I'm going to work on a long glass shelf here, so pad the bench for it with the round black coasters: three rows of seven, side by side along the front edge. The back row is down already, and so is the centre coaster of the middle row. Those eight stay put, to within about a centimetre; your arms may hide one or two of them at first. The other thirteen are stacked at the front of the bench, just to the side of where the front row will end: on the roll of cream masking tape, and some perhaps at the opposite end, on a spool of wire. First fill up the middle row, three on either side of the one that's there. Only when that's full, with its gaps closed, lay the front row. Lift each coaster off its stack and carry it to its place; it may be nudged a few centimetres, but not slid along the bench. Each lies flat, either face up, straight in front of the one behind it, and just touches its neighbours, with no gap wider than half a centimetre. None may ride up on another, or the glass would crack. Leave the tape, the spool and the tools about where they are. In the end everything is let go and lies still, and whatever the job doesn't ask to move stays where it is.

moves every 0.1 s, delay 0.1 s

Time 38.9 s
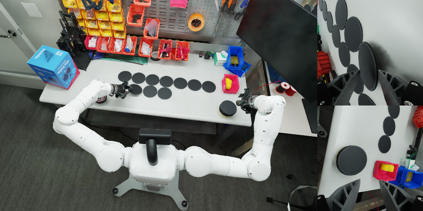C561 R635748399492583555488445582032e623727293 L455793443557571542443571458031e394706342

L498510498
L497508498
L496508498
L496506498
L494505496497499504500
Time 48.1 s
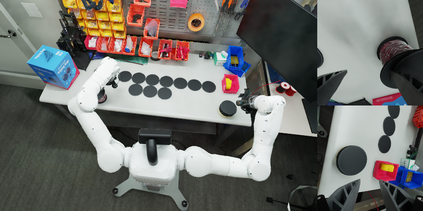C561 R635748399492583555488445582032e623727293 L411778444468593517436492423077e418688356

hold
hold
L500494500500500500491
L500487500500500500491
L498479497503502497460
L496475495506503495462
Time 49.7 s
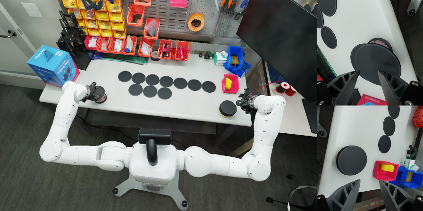C561 R635748399492583555488445582032e623727293 L397770422509584554450551430032e383733308

L487490478517496482500e523561466
L482494475515496485500
L484505477514497485500
L486512481513497485500e524527464
L491518490511497487500e517514467
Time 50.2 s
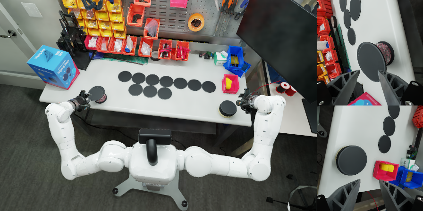C561 R635748399492583555488445582032e623727293 L391768413528560575473580446032e394765296

L494524495507497491500
L501521505503499495500
L505514513
L506507515
L505506514e496496503
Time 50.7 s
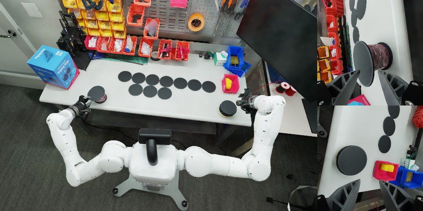C561 R635748399492583555488445582032e623727293 L391777415531553579480585450032e399769290

L503502508e496495500
L501501502
L500490500500500500493
L500480500500500500493
L499475503500500501489
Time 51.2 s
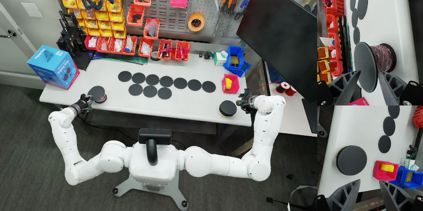C561 R635748399492583555488445582032e623727293 L392775417532553579481585450026e397767291

L500475505501500501492
L501477506501500500487
L502480507500499500491e489485502
L501486505500499501484e491487500
L500492502500500501488
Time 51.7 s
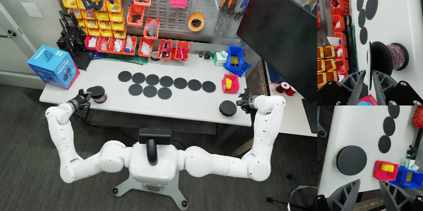C561 R635748399492583555488445582032e623727293 L393765420531553579481585450004e393762294

L500484500
L499473500
L499479501
L499491501
hold
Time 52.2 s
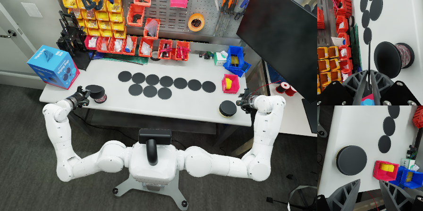C561 R635748399492583555488445582032e623727293 L393759420531553579481585450004e390758295

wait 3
L512499509500499500496
L524499517499497500496
L530500519498498501496
L531501519496496501496
L531502520495493501496
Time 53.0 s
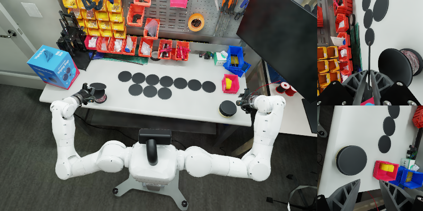C561 R635748399492583555488445582032e623727293 L402759426525556579485583446004e388753298

L533501519495493502496e485467511
L533505519495492502496e484457514
L532510519493491502496
L531514517493491502496
L526518516494491503496
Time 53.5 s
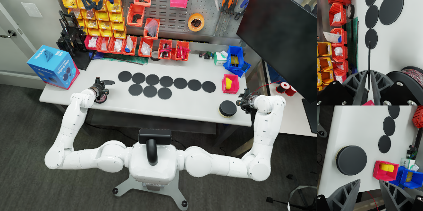C561 R635748399492583555488445582032e623727293 L417760436511563577495578437004e383732308

L523526514493491503496
L519529511493492503496
L516531511494494504496e515457538
L517532512496496502496
L518532512497496501496
